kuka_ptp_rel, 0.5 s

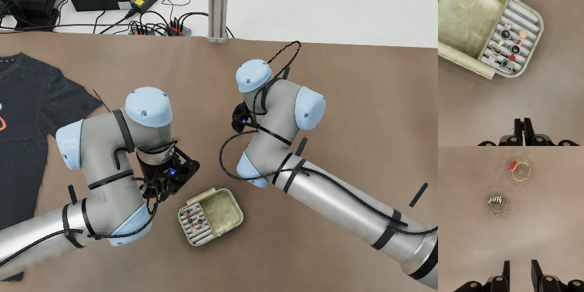R joints 42 -36 65 -106 111 -20, 556 -221 46, -15 -39 -91, 93 -36 0, 25. L joints -35 -135 -89 -78 -122 63, 405 101 99, -24 3 -97, -80 56 21, 7. Camera 211 -28 844, 40 -1 -92, 3 -100 3

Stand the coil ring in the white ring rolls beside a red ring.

R: PTP_REL {A1 -1.18, A2 5.13, A3 -6.58, A4 -1.73, A5 -1.54, A6 0.24}
R: GRIP(25.9)
L: PTP_REL {A1 -0.91, A2 3.91, A3 1.40, A4 -10.74, A5 -10.81, A6 3.76}
L: GRIP(0.0)
